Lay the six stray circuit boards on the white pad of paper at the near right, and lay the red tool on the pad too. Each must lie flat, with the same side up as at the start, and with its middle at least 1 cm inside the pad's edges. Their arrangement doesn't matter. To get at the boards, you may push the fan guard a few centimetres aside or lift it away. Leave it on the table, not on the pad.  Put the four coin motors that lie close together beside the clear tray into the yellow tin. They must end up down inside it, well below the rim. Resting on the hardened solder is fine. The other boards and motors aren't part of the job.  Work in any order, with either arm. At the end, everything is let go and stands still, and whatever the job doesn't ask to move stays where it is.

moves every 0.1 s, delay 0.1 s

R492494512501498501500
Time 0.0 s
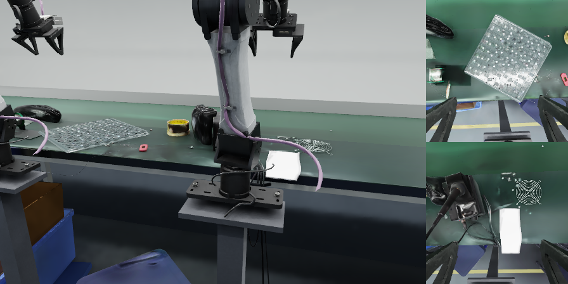C519 R545512460511587548596502473090 L374514505514589544596498474090

R484489523502497502500
R484488524502497502500
R478491522500498502500
R473494520498499502500
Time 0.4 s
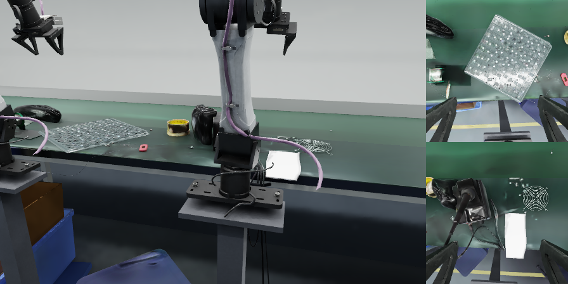C519 R540510467507587549598504478090 L374514505514589544596498474090

R466496523496499502500
R476498516496501501500
R477503512496503496500
R474506509497504490500
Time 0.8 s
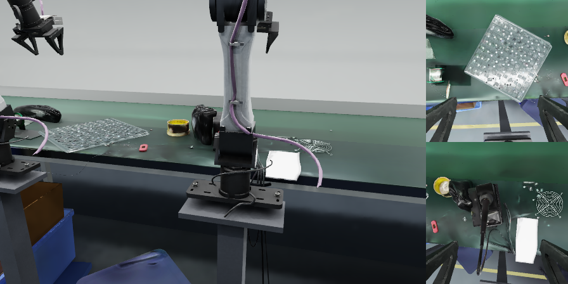C519 R530510474503588547598505483090 L374514505514589544596498474090

R466507512498504486500
R478507510499505488500
R483511511499508487500
R482513512500508485500
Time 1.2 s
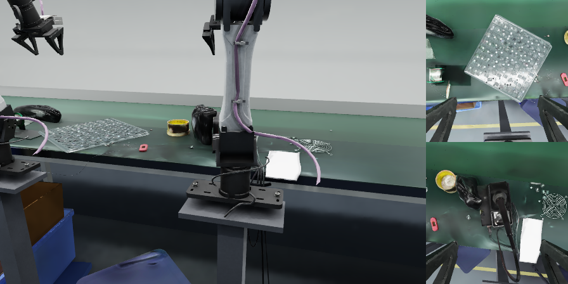C519 R517512477510589545599496487090 L374514505514589544596498474090

R473516513500506483500
R480513511500506486500
R484514510501507485487
R483515509502507484487
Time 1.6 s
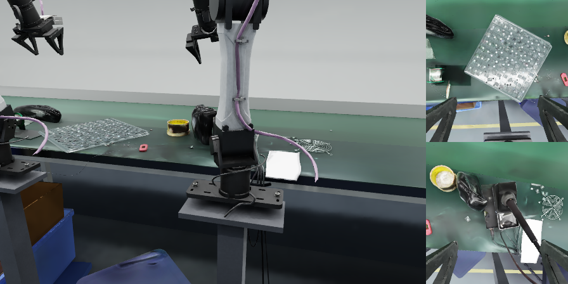C519 R507518481523588542597481486084 L374514505514589544596498474090

R474518509501506483493
R481516507501505486500
R483517506499505491490
R483515504498504497490
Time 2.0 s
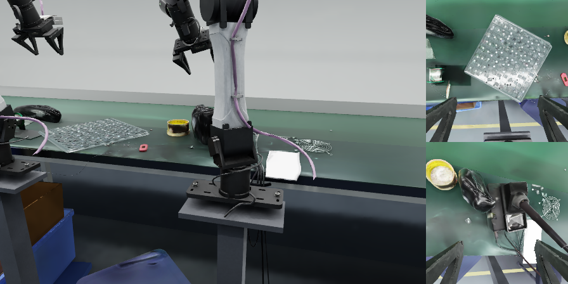C519 R497525483533586540595470487073 L374514505514589544596498474090

R475519504496501500494
R478515503496500500500
R475518501495500502490
R471520501494499504490
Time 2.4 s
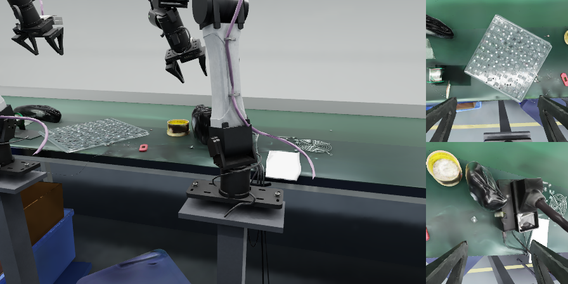C519 R491531484533587536595469488066 L374514505514589544596498474090

R466524500493498506495
R472521500494499505500
R472522499494499505490
R469522500494498506490
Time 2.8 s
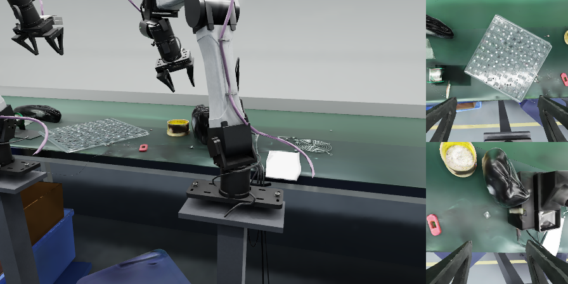C519 R481539484527591530596473493054 L374514505514589544596498474090

R464526501494497507495
R470522500495498505500
R470523500495498506490
R468523500494498506490
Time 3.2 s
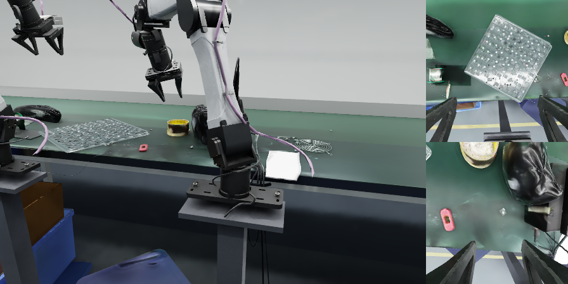C519 R473547484521595524598478498045 L374514505514589544596498474090

R464527501493497507494
R470522500494498505500
R470524499494497506500
R469524499494497506500
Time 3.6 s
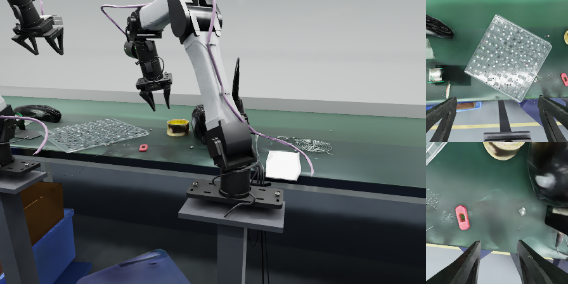C519 R464555485515597518599484502040 L374514505514589544596498474090

R464528500494497507500
R470524499494497505500
R474527498493497506500
R477526498493497507500
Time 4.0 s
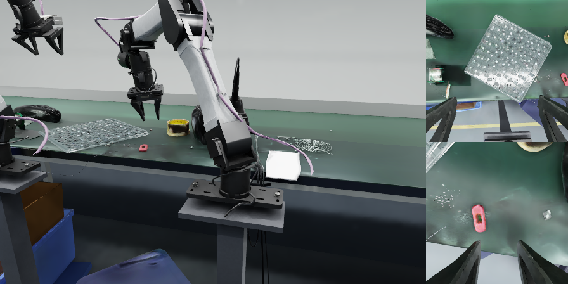C519 R456563485509599514599490506040 L374514505514589544596498474090

R479526499493497508500
R481525499493497507500
R486520498494497505500
R491518498495497503500
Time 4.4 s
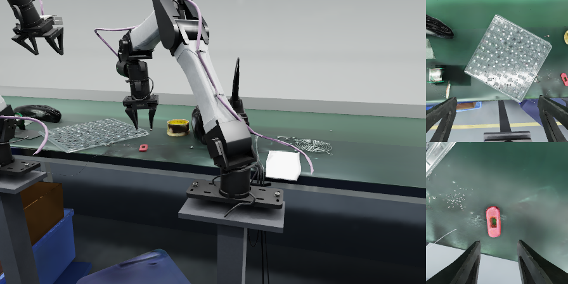C519 R450570485501600508600498508040 L374514505514589544596498474090

R495516498497498502500
R497515499497498501500
R500517497497498500500
R501518496496498499500
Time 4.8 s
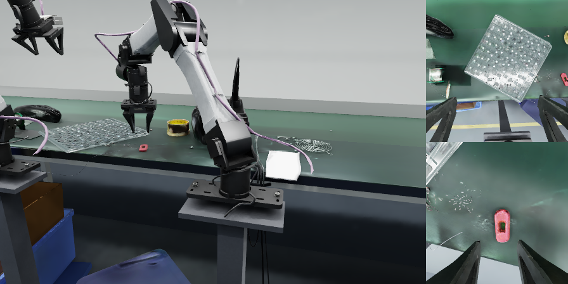C519 R447573486497600507600503509040 L374514505514589544596498474090

R502519495496498499500
R502519495496498498500
R503517495496498498500
R504514495497499498500
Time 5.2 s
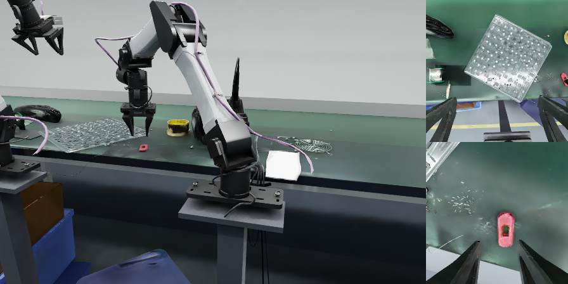C519 R447576486496600506599504510040 L374514505514589544596498474090

R504511495497499498500
R504509495497499498500
R504507496497499498500
R504507495497499497500
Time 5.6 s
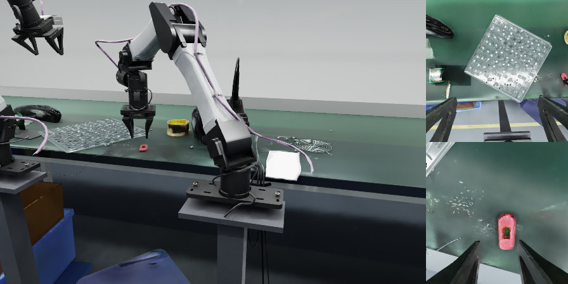C519 R446577485495600505599504510040 L374514505514589544596498474090

R504507495497499497500
R504506497498499498500
R503502498
R502500498
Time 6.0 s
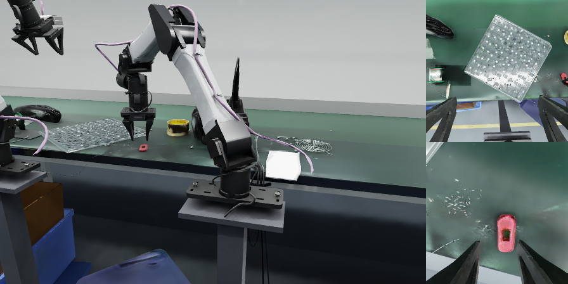C519 R447579485496600504599503511040 L374514505514589544596498474090

R502500498
R502500499
hold
hold
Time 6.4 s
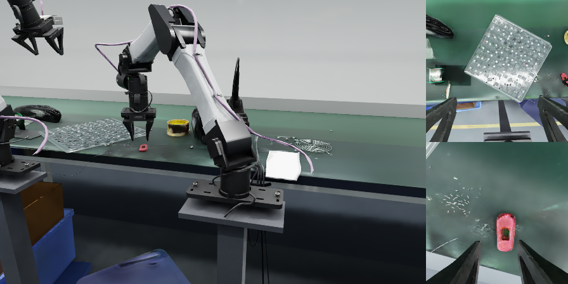C519 R447579485497600503599503511040 L374514505514589544596498474090

R503501501
R505503502499501499500
R505503503
R504505503
R502508501499500498500
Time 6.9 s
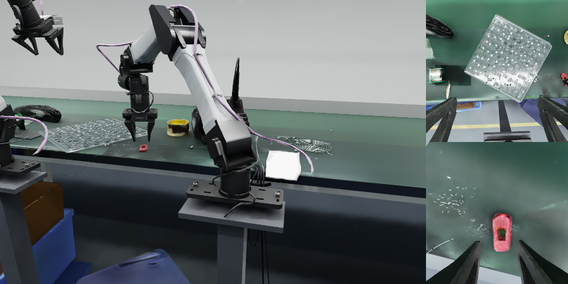C519 R448580485497600502599502511040 L374514505514589544596498474090

R501508500
R501510500498500498500
R501509500
R501507500
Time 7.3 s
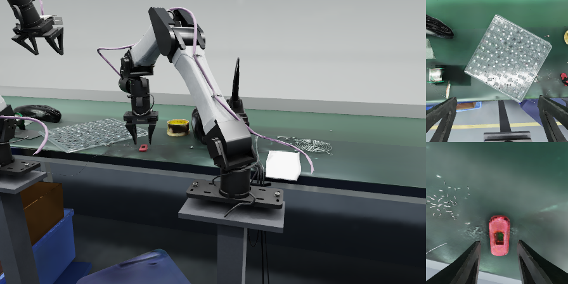C519 R449583484499600500599501510040 L374514505514589544596498474090

R501507501499500499500
R501508500
R500509501499500499500
R501509500499500498500
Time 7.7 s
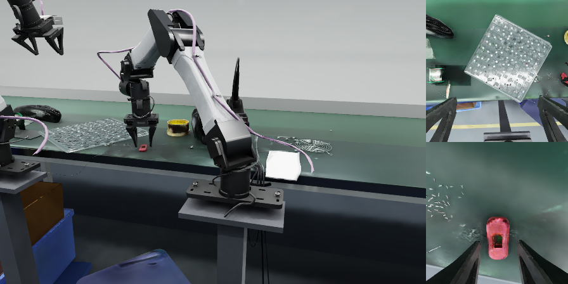C519 R450584484500600499599500511040 L374514505514589544596498474090

R501510500
R500508501499500499500
R500509501
R500500500
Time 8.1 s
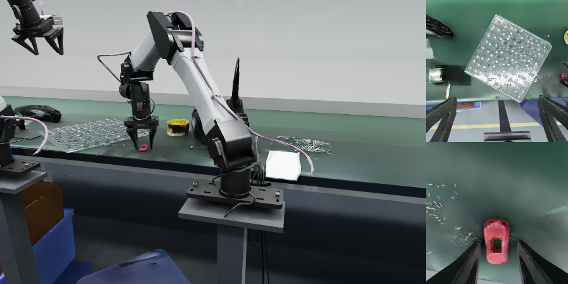C519 R450586483501600497599499511040 L374514505514589544596498474090

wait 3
R500500500500500500495
R500500500500500500495
R500500500500500500490
R500500501500500500490
R500500501500500500490
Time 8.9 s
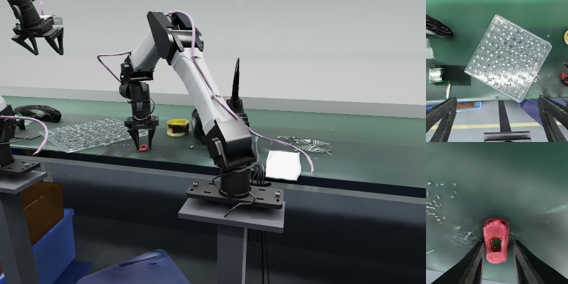C519 R450586483501600497599499511027 L374514505514589544596498474090

R500500501501500500490
R500500501501500500490
R500500501501500500490
R500500501501500500495
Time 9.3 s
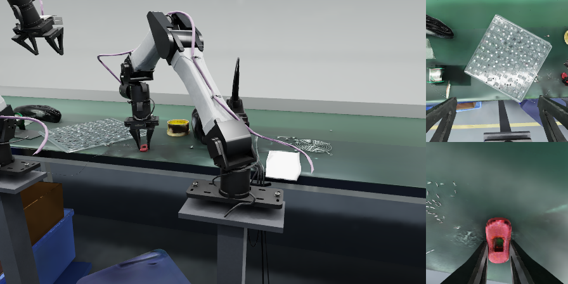C519 R450586483501600497599499511023 L374514505514589544596498474090

R500500501501500500495
R500500501501500500495
R500500501501500500505
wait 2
R498492503502500502490
R497483505504500503490
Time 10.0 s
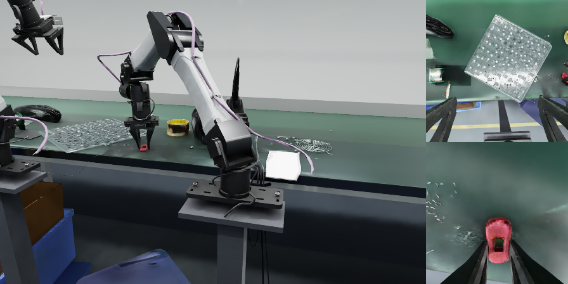C519 R450586483501600497599499511023 L374514505514589544596498474090

R500470500503497504490
R503457495503495505490
R514452489505491504490
R525453483506489502490
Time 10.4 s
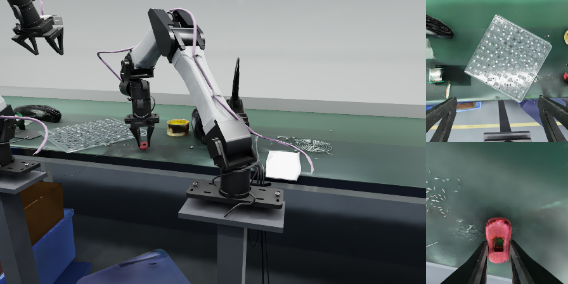C519 R451580482500600499599500515023 L374514505514589544596498474090

R533460479506488500490
R522472488506490500490
R522477491508490500490
R526480489509489499490
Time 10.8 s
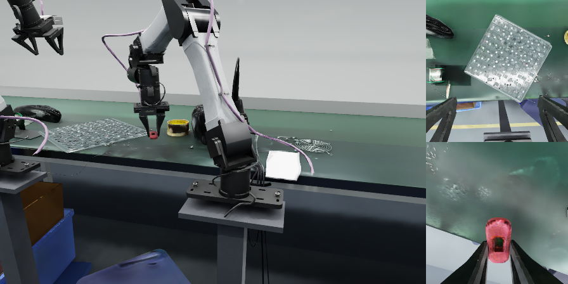C519 R460572476501600502597498523023 L374514505514589544596498474090

R535479484510487497490
R524478493510490499490
R523480496511489499490
R526485495512489498490
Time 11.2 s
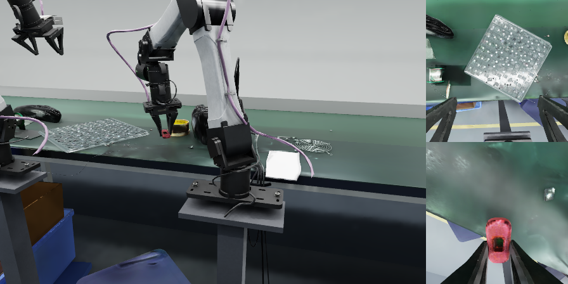C519 R470569469505600508594492533023 L374514505514589544596498474090

R536487488511487496490
R526486493510490498490
R524486497512490499490
R526491496513488498490
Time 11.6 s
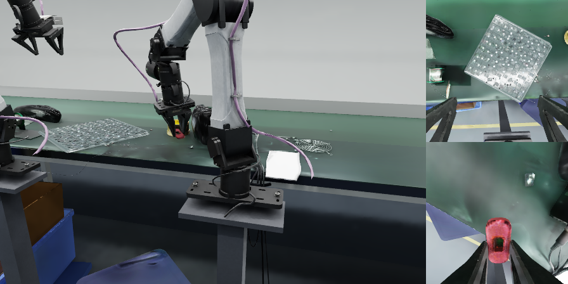C519 R481568464508598517589485543023 L374514505514589544596498474090

R535494490513487497490
R537494491514487496490
R535495495515486496490
R534497496515486496490
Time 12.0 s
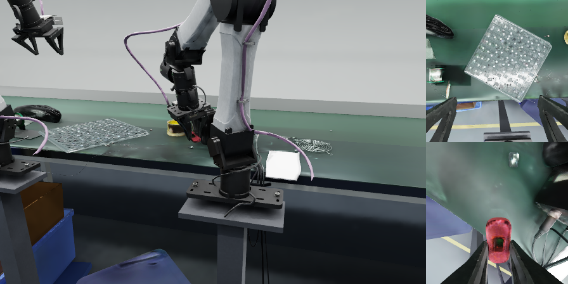C519 R494569457511596527583476550023 L374514505514589544596498474090

R535498496515485495490
R535498497515485494490
R534497498515485494490
R534497498514484493490
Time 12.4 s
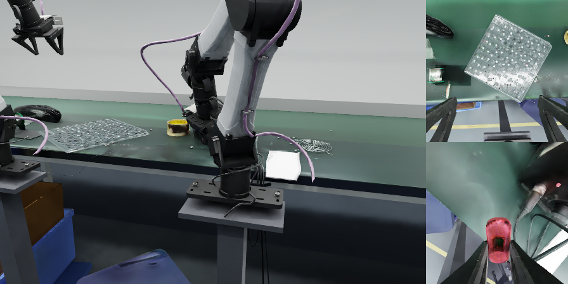C519 R508571452514591538575465556023 L374514505514589544596498474090

R535496498514484492490
R533495498513483492490
R532494498506482495490
R531492499499480497490
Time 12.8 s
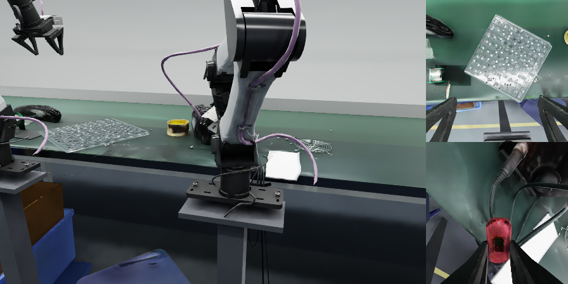C519 R523572448519585549567453557023 L374514505514589544596498474090

R530492499494479498490
R514492502495479500490
R513486504497478500490
R518484504497478501490
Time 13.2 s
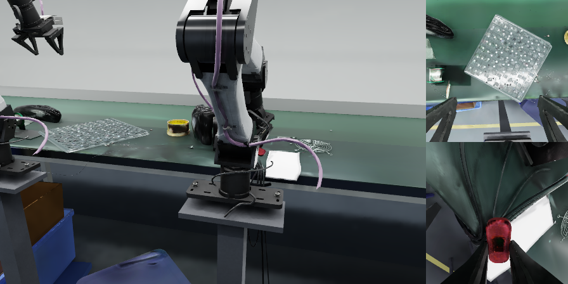C519 R534573445518589541562457566023 L374514505514589544596498474090

R530482501495480500490
R519485504497482500490
R518491504495480501490
R521497501493480502490
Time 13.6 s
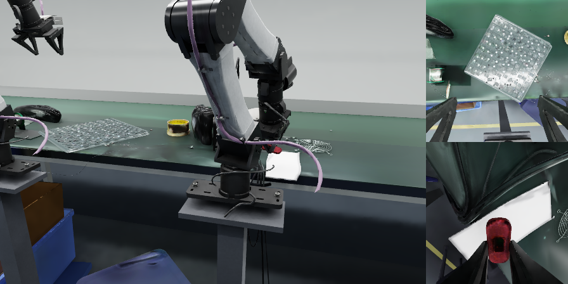C519 R544572443513593533551465579023 L374514505514589544596498474090

R524497501494484502490
R518503503490485504490
R510506503488485505490
R507510504485487506490
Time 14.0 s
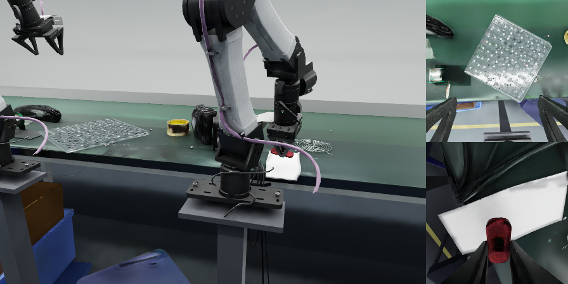C519 R553575442506598520543479588023 L374514505514589544596498474090

R505513501485490505490
R501510499487492504490
R498507501491494503490
R497504502495495502490
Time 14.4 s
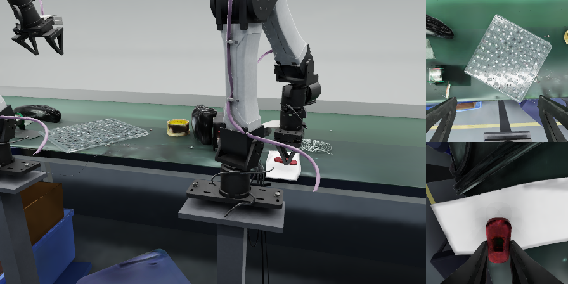C519 R555581441500600505536495593023 L374514505514589544596498474090

R497503502497497502490
R497503503499497502490
R497504505499498502490
R498505506500497502490
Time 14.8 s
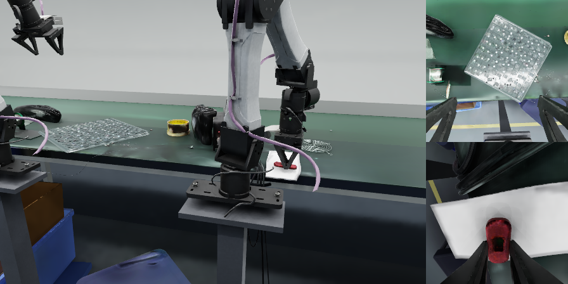C519 R555584441499600501535499594023 L374514505514589544596498474090

R497504506
R498500505
R497499505
R498499505
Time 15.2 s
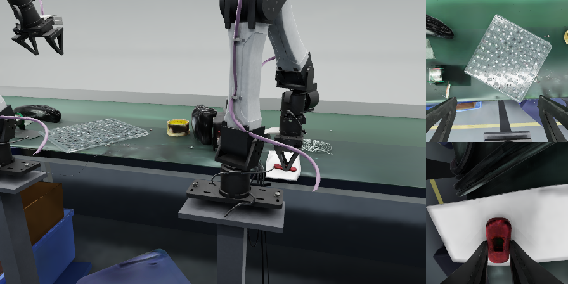C519 R554585441499600500534501594023 L374514505514589544596498474090

R498499505
R497499505
R498499505
R498499505
R498499505
R498499505
R498499505
R498499504
R499499504
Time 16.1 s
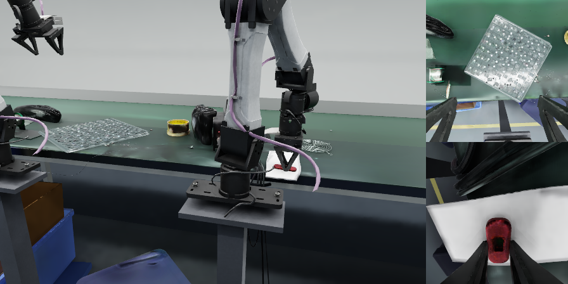C519 R554585441499600499533501594023 L374514505514589544596498474090

R499499504
R499499503
R499500502
hold
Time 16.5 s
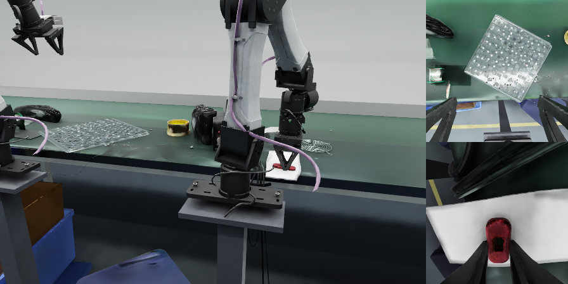C519 R554584442498600501532500595023 L374514505514589544596498474090

hold
hold
R500500499499501500514
R500500499499501500511
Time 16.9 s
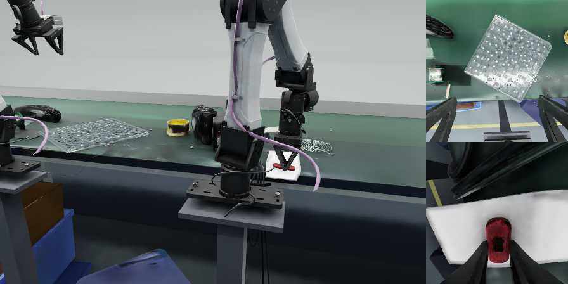C519 R554584442498600502532499595025 L374514505514589544596498474090

R500500498499501499507
R502499496
R502499495497501499500
R502499495497501499500
R504491499501501496500
R507483502504501494500
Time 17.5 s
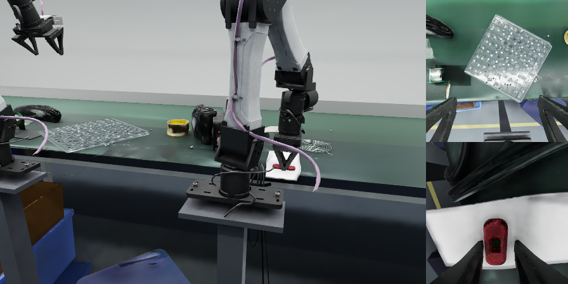C519 R554585443498600503532498595033 L374514505514589544596498474090

R502468506509499491500
R495456507512496490500
R479457507514492490500
R466464505515490491500
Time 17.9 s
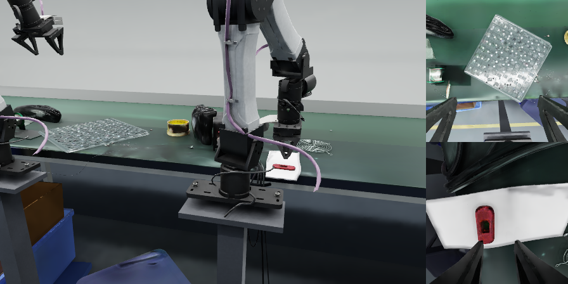C519 R554572447509598517527481595033 L374514505514589544596498474090

R456481502512489493500
R453493500509490494500
R461500500506493495500
R465503501506495494500
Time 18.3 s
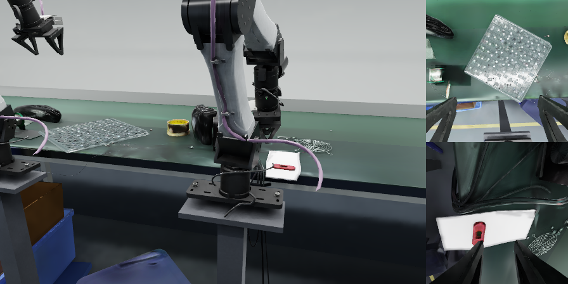C519 R537566449512594531508468594033 L374514505514589544596498474090

R467504503506496493500
R468504504507496492500
R469503508509497491500
R470502511510498490500
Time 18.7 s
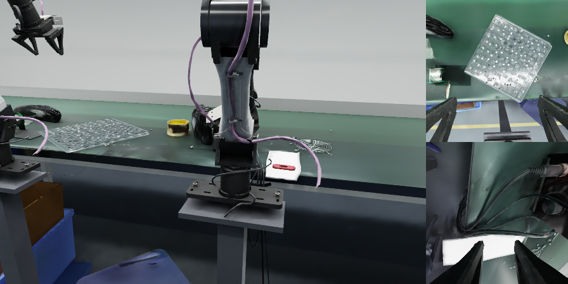C519 R524567449513592536494464593033 L374514505514589544596498474090

R473501513511499490500
R474502517509500492500
R474503520507500493500
R473502523506499494500
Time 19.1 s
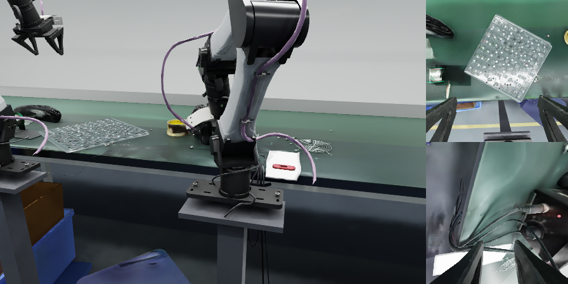C519 R512569451517589541481462590033 L374514505514589544596498474090

R472500530504497496500
R470497537503496499500
R469497540502495501500
R470500541499493501500
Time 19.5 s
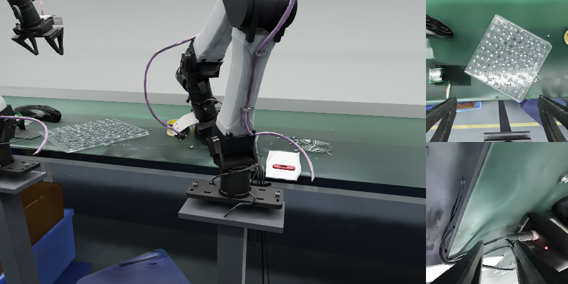C519 R504572457519591538474468591033 L374514505514589544596498474090

R471502541496491502500
R472503540495489502500
R475502541492488502500
R479501541490487501500
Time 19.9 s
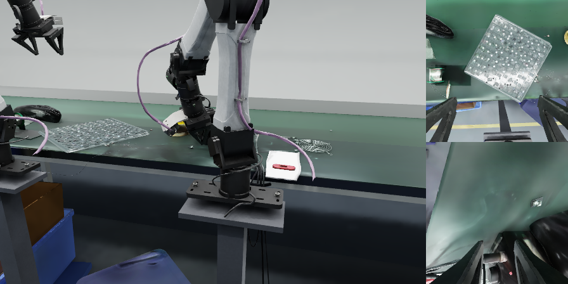C519 R495574469516593533467473591033 L374514505514589544596498474090

R483500537489488500500
R490502530488489499500
R495505521487490499500
R498507516487491499500
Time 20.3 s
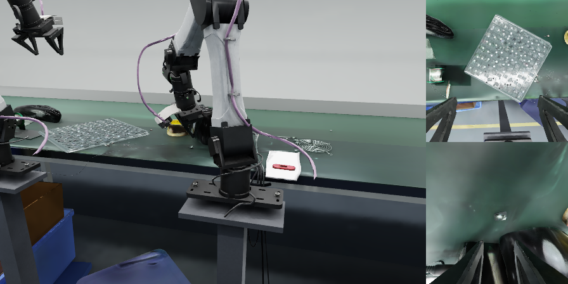C519 R487573484512596526457482588033 L374514505514589544596498474090

R500507511488492499500
R501510504490494499500
R503511499492495499500
R504513497494497499500
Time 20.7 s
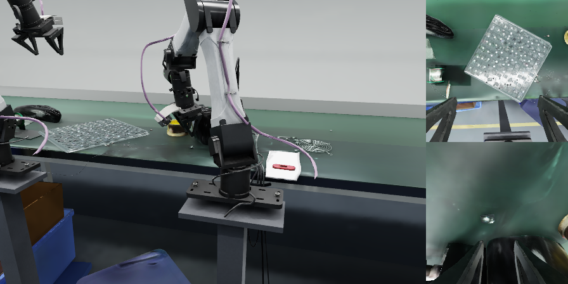C519 R486576488512598518452490587033 L374514505514589544596498474090

R504512499495498500500
R503511501496498500500
R503511502497498500500
R503510502497498500500
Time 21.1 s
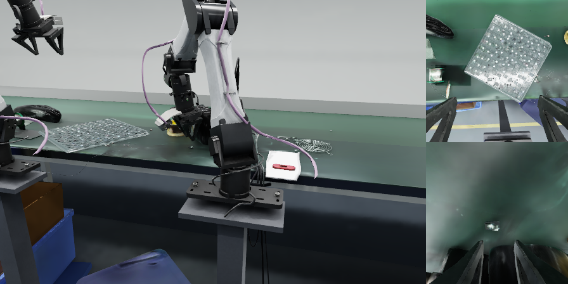C519 R487579487512598514451494587033 L374514505514589544596498474090

R503507502
R503505503
R502503504
R502502504
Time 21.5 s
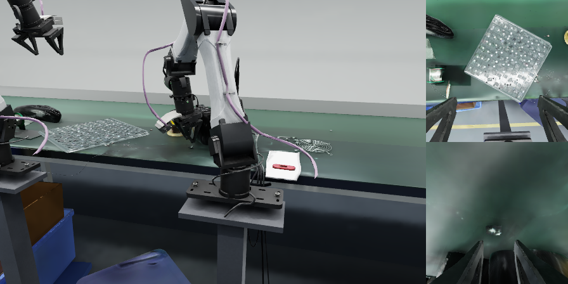C519 R487580487512598513450495586033 L374514505514589544596498474090

R502502503
R503503502
R503503502
R502502502
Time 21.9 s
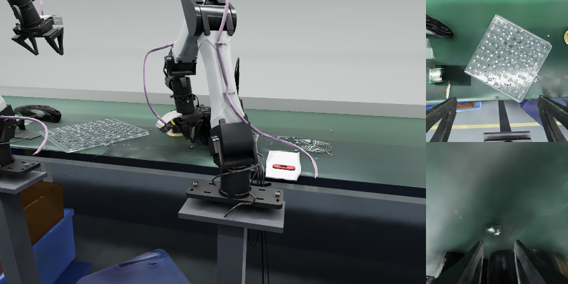C519 R487580487512598512450496586033 L374514505514589544596498474090

hold
R499499502
R499499501
hold
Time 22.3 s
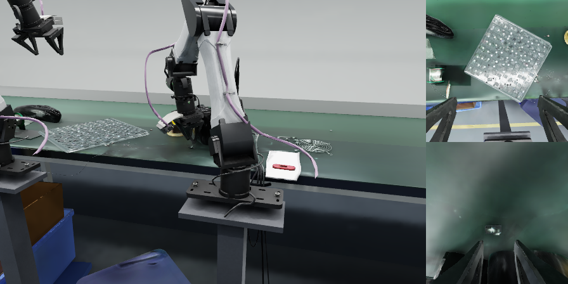C519 R487581488512599512449496586033 L374514505514589544596498474090

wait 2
R500503499499497500500
R500505498499493499500
R501508497498489499500
R502511496497488498500
